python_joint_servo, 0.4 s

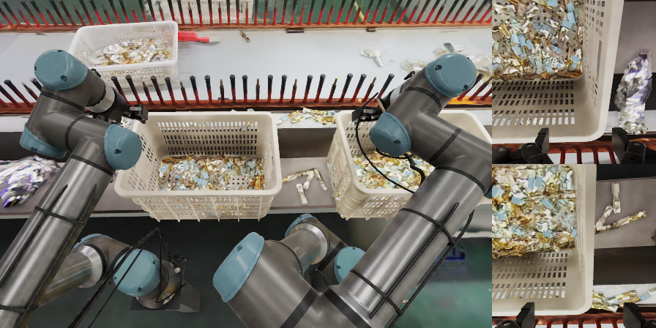R joints 44 -128 111 -95 -71 -40, 366 -371 421, 47 -3 -88, 4 100 -1, 88. L joints 69 -123 111 -103 -81 -18, 394 344 410, 45 1 -89, 0 100 1, 68. Camera -152 -1 977, 56 0 -83, -1 -100 0
right.servo_j([0.767, -2.227, 1.938, -1.655, -1.245, -0.705])
right.gripper.move(0.088)
left.servo_j([1.210, -2.144, 1.945, -1.805, -1.407, -0.316])
left.gripper.move(0.068)

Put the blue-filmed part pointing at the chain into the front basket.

left.servo_j([1.069, -1.725, 1.681, -1.739, -1.465, -0.474])
